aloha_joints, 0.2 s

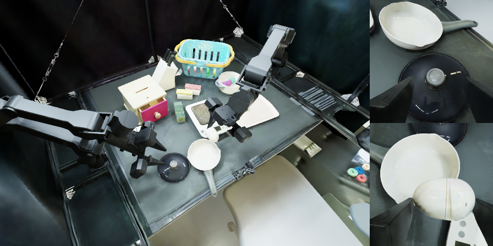R joints 22 133 118 -47 18 15, -177 72 95, 10 53 -84, 99 4 14, 53. L joints -35 34 13 -17 0 0, -144 271 81, -47 -62 -62, -80 60 0, 48. Camera -474 402 683, 52 -35 -78, -56 -83 0
[-0.611, 0.595, 0.218, -0.295, -0.002, -0.005, 0.55, 0.386, 2.328, 2.051, -0.815, 0.309, 0.260, 0.61]

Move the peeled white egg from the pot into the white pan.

[-0.611, 0.595, 0.218, -0.295, -0.002, -0.005, 0.55, 0.394, 2.477, 2.280, -0.885, 0.310, 0.259, 0.49]
